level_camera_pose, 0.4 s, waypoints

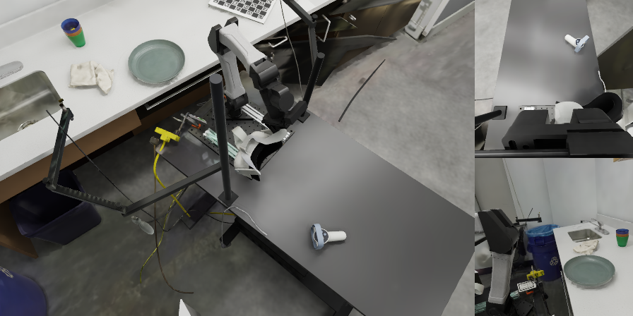R 155 1077 658, 38 85 -37, -63 -5 -78, 8. Camera 1208, 1 89 46, 100 -2 0
R539769415538585463437495422008

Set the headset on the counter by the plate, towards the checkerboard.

R504765432509589456406493466000
